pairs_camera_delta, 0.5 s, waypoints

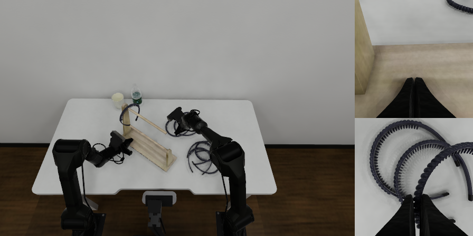R 30 49 1058, -12 21 97, 72 -65 23, 7. L -259 125 1077, 53 -32 79, 80 50 -33, 0. Camera 982, 2 -57 -82

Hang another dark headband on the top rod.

R: position x=+1 y=+27 z=-140 rotation rx=+8.8 ry=-19.4 rz=+32.8 grip=-7 | L: position x=-5 y=+10 z=+4 rotation rx=-2.4 ry=-1.1 rz=+0.1
